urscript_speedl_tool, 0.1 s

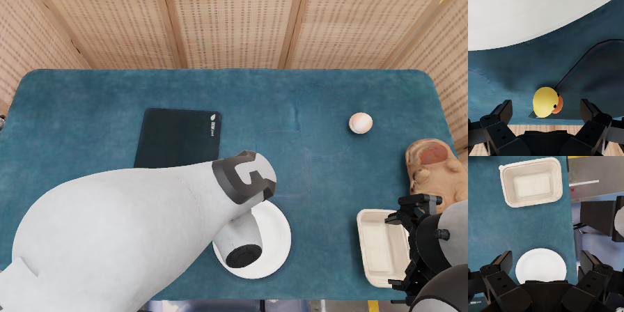R 255 451 15, -2 100 -2, -16 -2 -99, 85. L -38 738 246, -18 66 73, -97 0 -24, 85. Camera 762, 0 93 36, 100 0 0

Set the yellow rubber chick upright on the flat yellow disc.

speedl(in_tool([0.000, 0.000, 0.000, 0.00, 0.00, 0.00]), a=5) # right
rq_move(0) # right
speedl(in_tool([0.000, 0.000, 0.000, 0.00, 0.00, 0.00]), a=5) # left
rq_move(0) # left
